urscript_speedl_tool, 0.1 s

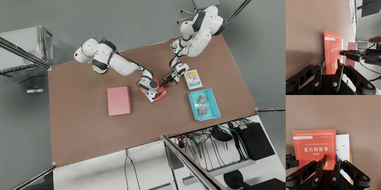R 113 1129 264, 6 100 3, -84 7 -54, 34. L 218 1125 343, -71 52 -48, -44 -86 -28, 45. Camera 1167, 0 98 20, 100 0 0

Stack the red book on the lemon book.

speedl(in_tool([0.005, 0.092, -0.173, -0.01, 0.01, 0.02]), a=5) # right
rq_move(84) # right
speedl(in_tool([0.002, 0.043, -0.026, -0.26, 0.03, -0.03]), a=5) # left
rq_move(179) # left
